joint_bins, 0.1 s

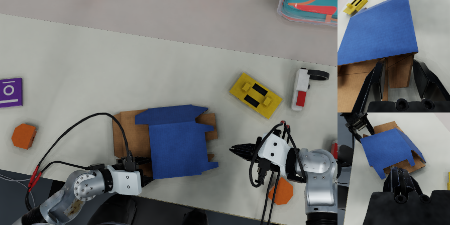R joints -36 -69 33 10 47 -2 78, 271 -127 109, 2 86 -51, 100 -4 -2, 1. L joints 14 37 -22 -43 15 21 -34, 188 37 24, 48 -71 -51, -87 -35 -34, 35. Camera 115 -26 899, 24 7 -97, 28 -96 0

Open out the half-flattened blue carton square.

128 128 128 128 128 128 128 5 127 127 127 130 129 128 129 106
